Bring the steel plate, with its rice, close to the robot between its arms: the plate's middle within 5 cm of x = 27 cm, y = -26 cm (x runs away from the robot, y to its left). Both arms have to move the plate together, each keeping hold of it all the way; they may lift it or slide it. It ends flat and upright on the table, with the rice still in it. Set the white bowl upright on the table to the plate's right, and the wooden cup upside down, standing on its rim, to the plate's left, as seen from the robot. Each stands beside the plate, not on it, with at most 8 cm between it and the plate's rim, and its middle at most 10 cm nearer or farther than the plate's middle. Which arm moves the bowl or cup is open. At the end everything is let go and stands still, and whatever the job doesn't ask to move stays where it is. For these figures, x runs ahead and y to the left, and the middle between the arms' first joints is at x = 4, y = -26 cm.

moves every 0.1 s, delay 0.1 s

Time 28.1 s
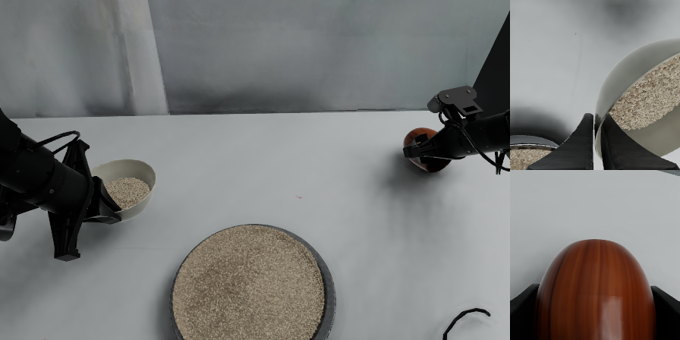C544 R586611386477573565595502532075 L447596328530590531485473595005

R499485500
R499466500
R499454499
R500445500
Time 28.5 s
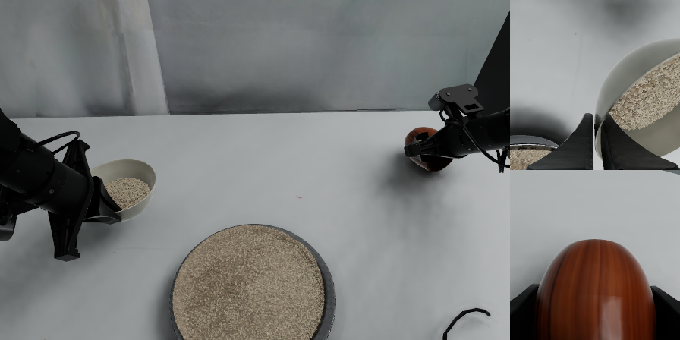C544 R587608386478574564595502531075 L447596328530590531485473595005

R499457501
R499473501
R500485500
R500488500
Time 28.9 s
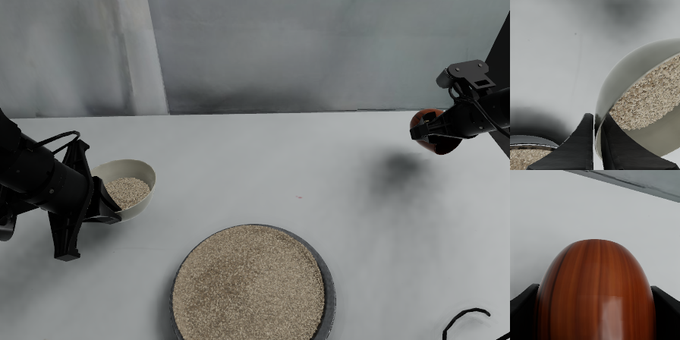C544 R586599386477574563595502532075 L447596328530590531485473595005

R500488501
R500488501
R500489501
R501491501
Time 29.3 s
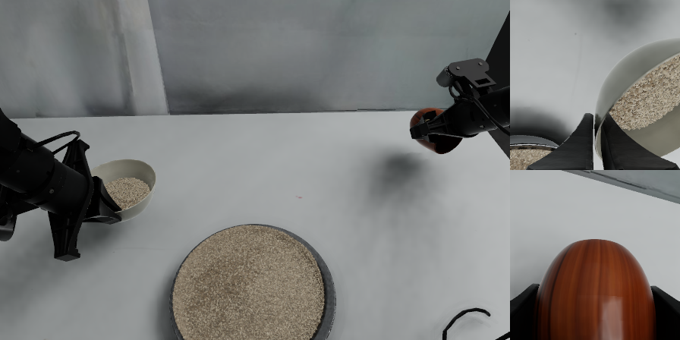C544 R586598386476574564595502532075 L447596328530590531485473595005

R501495501
hold
hold
hold
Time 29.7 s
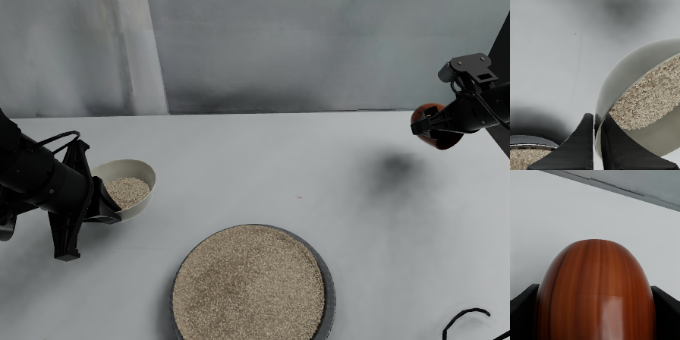C544 R586596386476573564594502533075 L447596328530590531485473595005

L514497504501505500495
L529495508501510500495
L539493511501513499495
L530495508500510499495
L530496505500510500495
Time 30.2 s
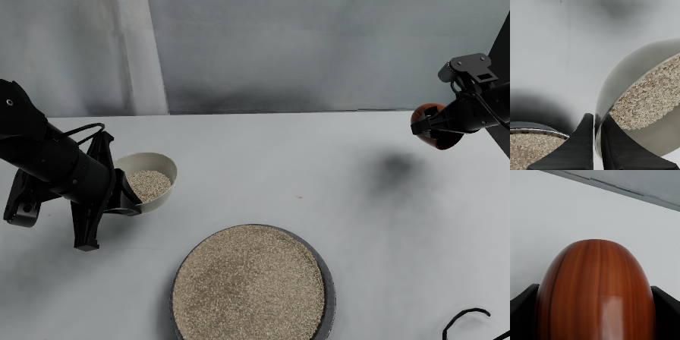C544 R586596386476573564594502533075 L456595331533590529494472596005

L535496503500511500495
L542495503501513500495
L532497502501510500495
L531497500500510500495
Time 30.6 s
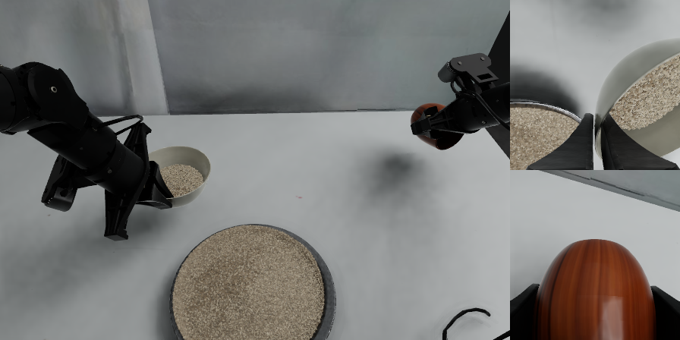C544 R586596386476573564594502533075 L468593333537590525506471596005

L534497499500511500495
L541496498500513499495
L531497498500510499495
L532498495501511500495
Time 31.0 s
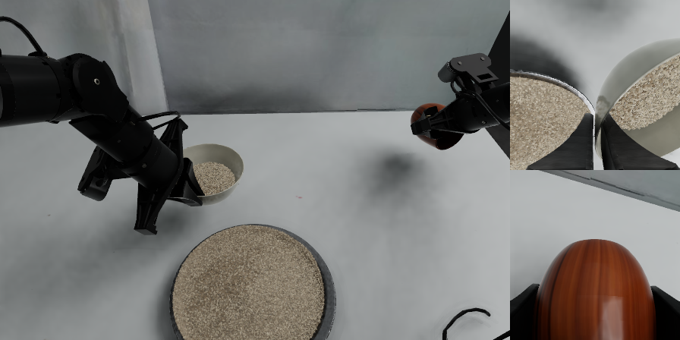C544 R586596386476573564594502533075 L479593333540590520517471594005

L536497493501511500495
L542497491501513499495
L531497493500510499495
L530498492500510500495
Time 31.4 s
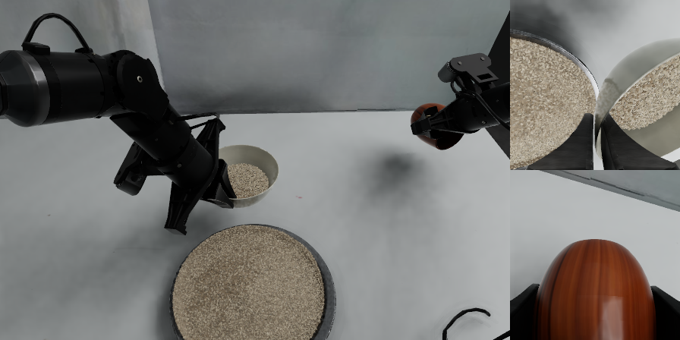C544 R586596386476573564594502533075 L491592331542589515529471591005

L534498489500511500495
L541497486501513499495
L531498489501510499495
L530499487501510500495
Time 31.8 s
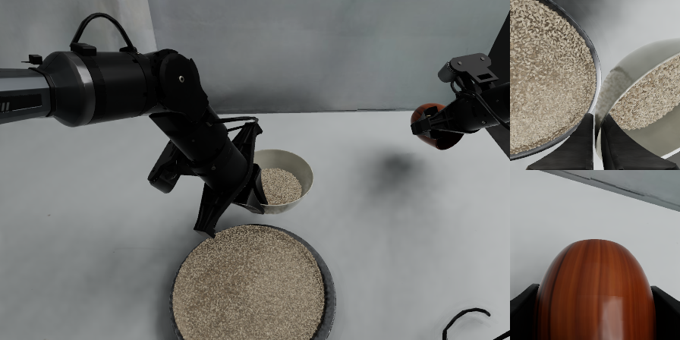C544 R586596386476573564594502533075 L503592328544589510539471587005

L532499485501510500495
L538499481501512500495
L528500485500509500495
L527502484500509500495
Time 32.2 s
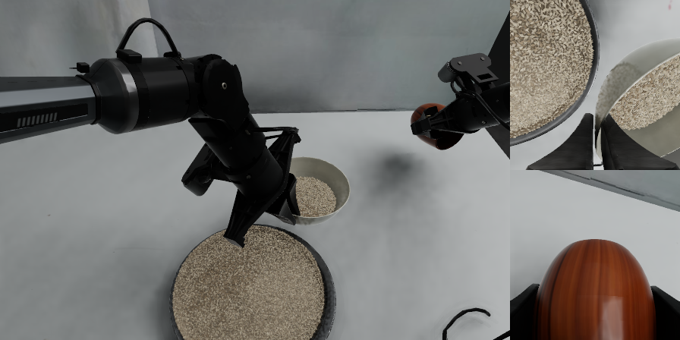C544 R586596386476573564594502533075 L514592323545589506549470582005

L529504482500510500495
L534505478501512500495
L526504482501510500495
L525506481501509500495
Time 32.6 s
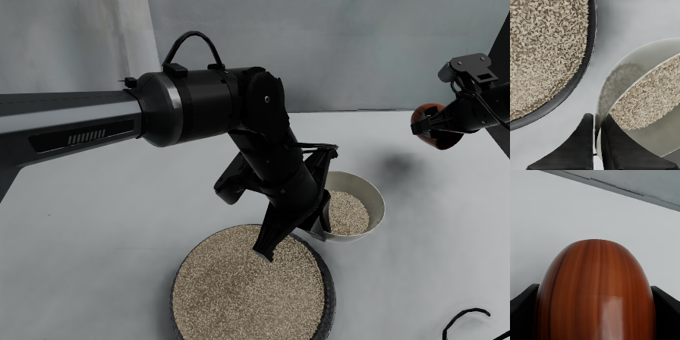C544 R586596386476573564594502533075 L524594317545589500558471576005

L526508480500510500495
L530510476500511500495
L522507481500509500495
L521510480500509500495
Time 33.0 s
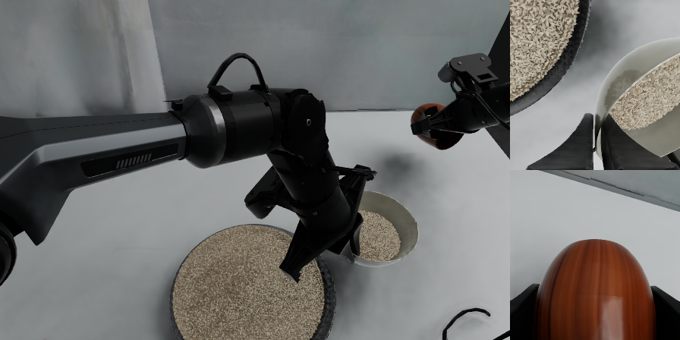C544 R586596386476573564594502533075 L532598311544590496566471570005

L520511480500508500495
L521512480501508500495
L515508485500506500495
L511509490501504499495
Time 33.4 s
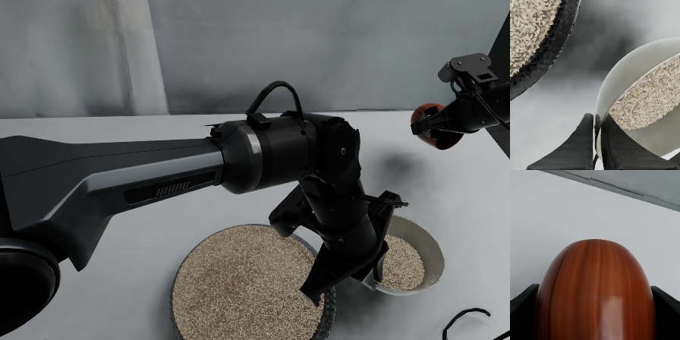C544 R586596386476573564594502533075 L538602304542590491572473564005

L508510495501503499495
L507510496501503499495
L507511495
L506508496
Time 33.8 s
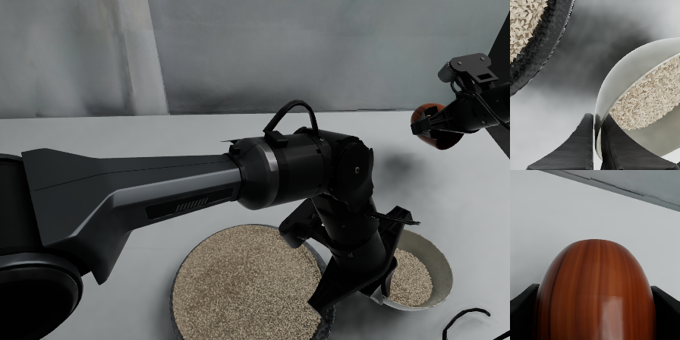C544 R586596386476573564594502533075 L540606302541591490574473561005

L505504498
L504504499
L502507499
L501509499
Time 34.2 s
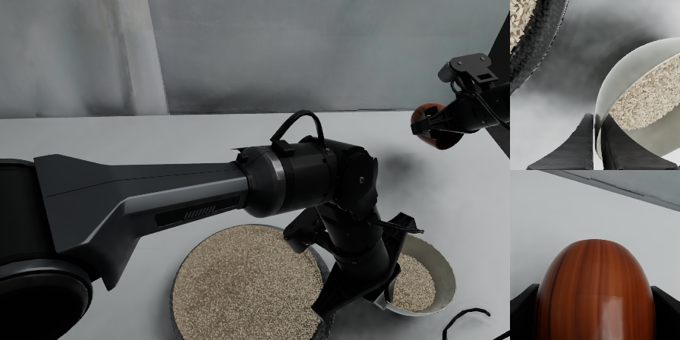C544 R586596386476573564594502533075 L542608301541591491575472561005

L501510498
L501506499
L501504498
L500504498
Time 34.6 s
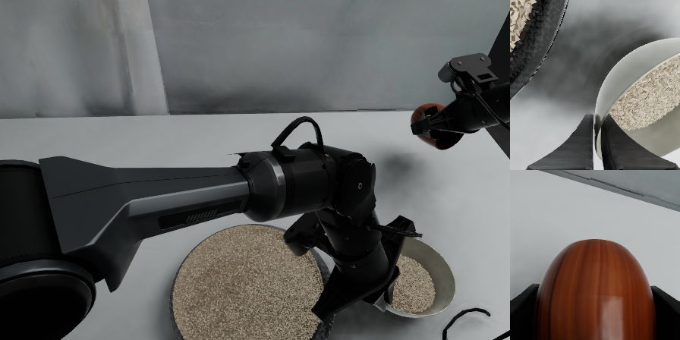C544 R586596386476573564594502533075 L542609301542590491574471560005

L500504498
L500504498
L500504498
L499504498
L499504498
L498503498
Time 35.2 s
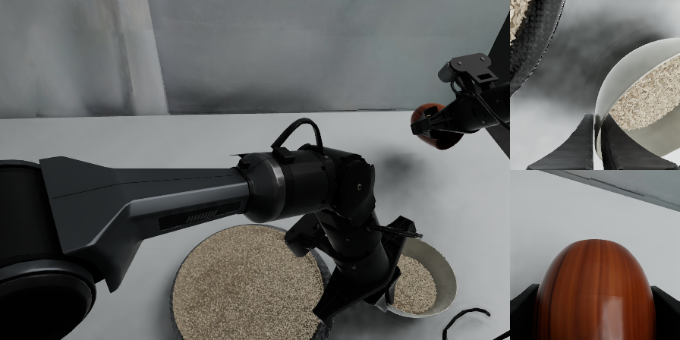C544 R586596386476573564594502533075 L542609301543590491574470561005

L498503498
L498503498
L498502499
L498502498
L498502498
L498502499
L498502499
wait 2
L499501500500501500525
L499501500500501500525
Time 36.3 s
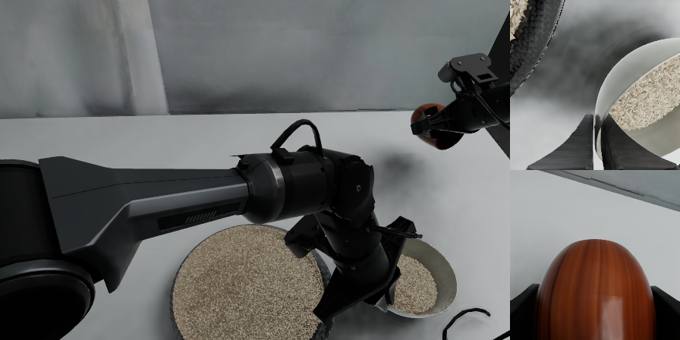C544 R586596386476573564594502533075 L542610301543590491574470561008

L500500500500501500517
L504494503
L505492503
L505492504
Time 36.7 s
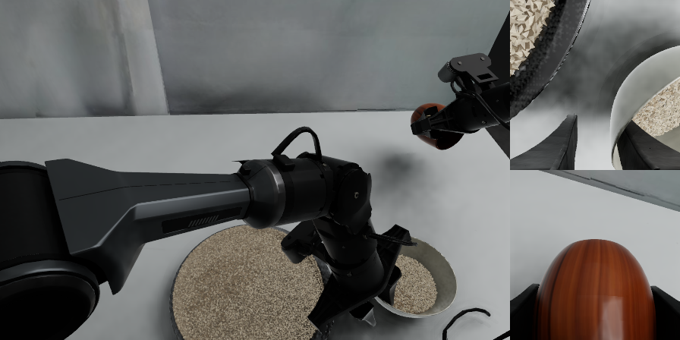C544 R586596386476573564594502533075 L541612300541591489575473560028

L504493503
R485500498500496502490 L498486504
R470500496499491503490 L492479506500500498500
R457501493499488504490 L488473507
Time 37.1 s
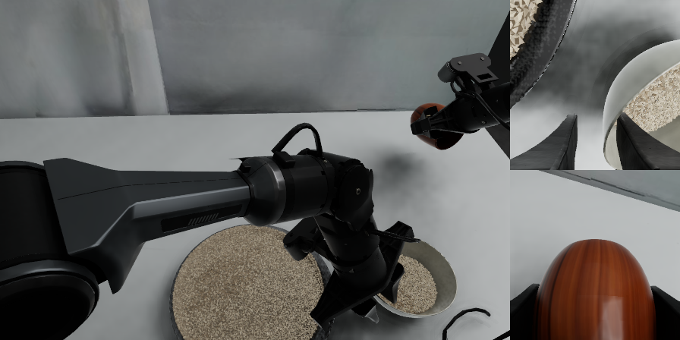C544 R585596386476573564594502533075 L542610300542590490575472560028

R462501493499489504490 L489477507
R461500492499489504490 L486478509499501497540
R460499490499488505490 L483478512499502495540
R456499488499487505490 L480475515499503494540
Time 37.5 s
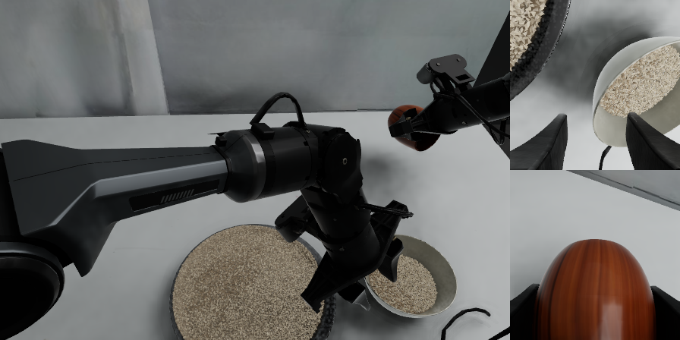C544 R573596385465572560589506544075 L539603303545589489575469559053

R463499489499489504490 L485481512499502495537
R462498488499489505490 L483482515500503493524
R460496487500488505490 L480482518500504491509
R455495485500486506490 L478479522501505488500
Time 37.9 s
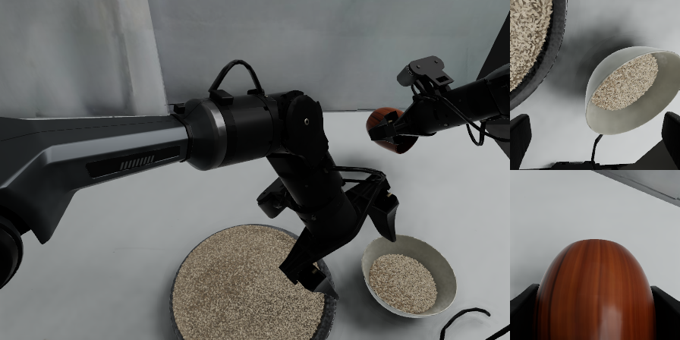C544 R562596382456571555583510554075 L534596308551585487574464556098

R464496487500489505490 L482483519501503491500
R463495485500489505490 L482483520502503490500
R462495484500488506490 L480484521503503489500
R456493482501486507490 L477482523505504487500
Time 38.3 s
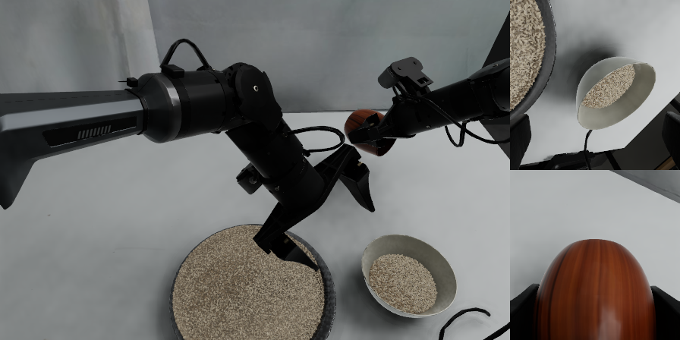C544 R550594379446568549576514564075 L528591316560579487572455553099

R464495484501489505490 L482485520504502490500
R464494483501489506490 L481485520505501490500
R463492481501488506490 L480484521506501489500
R458490478501486507490 L476483523508501487500
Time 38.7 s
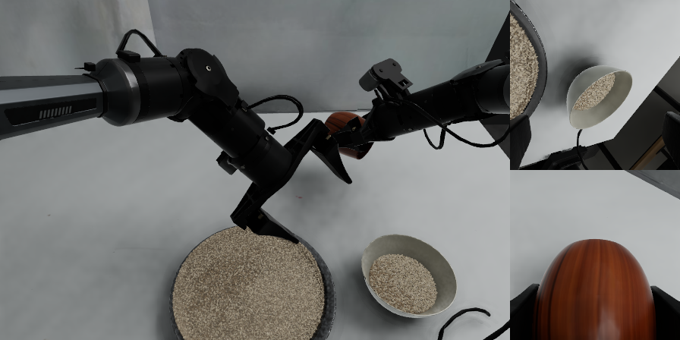C544 R539593375437564543567516573075 L521586324569572489567443549099

R466492482501488506490 L481486519506500490500
R466491481501488507490 L481486520507499490500
R464490479501488507490 L479485521508499490500
R459489475502486508490 L476484524510499489500
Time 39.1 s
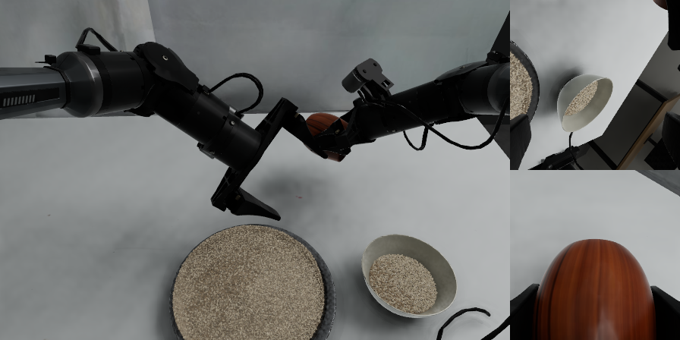C544 R528590370428560536556519581075 L515582331577564495559432544099

R467491479501489507490 L480487519508498491500
R468489478502489507490 L479488518508498492500
R467487476502488508490 L476489519509497492500
R465486474502487509490 L475489521511497492500
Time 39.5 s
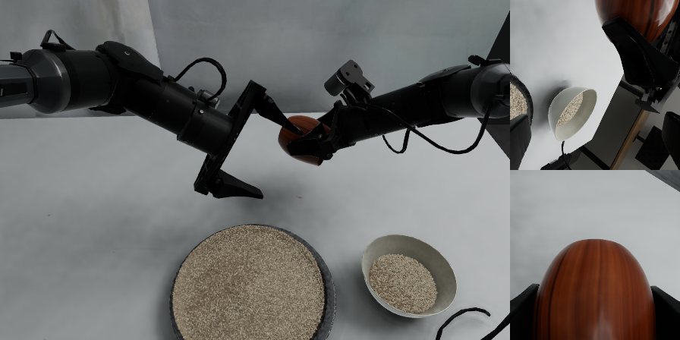C544 R518587365421554528545520587075 L508579338583556502552423538099

R469488477502489508490 L478491518509497493500
R478491482501492506490 L481493515508497494500
R486493487501495504490 L482495513507497496500
R490494489500496504490 L483496512507497496500
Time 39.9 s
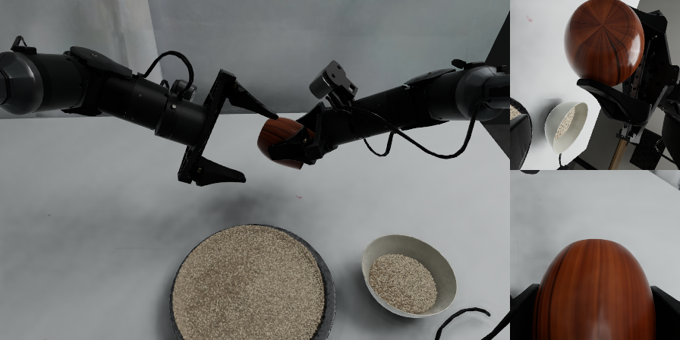C544 R510584359415549521535521592075 L501577345586550510545416531099

R491494490500496503490 L486496510506497497500
R491495491500497503490 L487496509505497497500
R492496491500497503490 L489496508504497498500
R493496492500497503490 L490497507504497498500
